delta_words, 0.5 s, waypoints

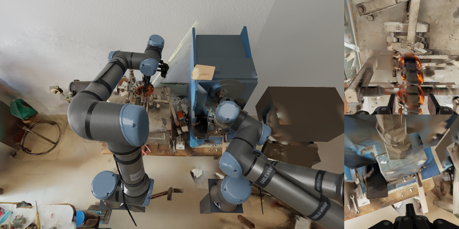R 228 826 445, 15 93 34, 95 -4 -32, 0. L -174 840 724, -31 95 -1, 2 0 -100, 46. Camera 1244, -1 85 52, 100 2 0

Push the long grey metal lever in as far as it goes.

R left 202 down 9 away 35 tipaway 5 ccw 12 tipright 5 L right 6 down 3 tipleft 8
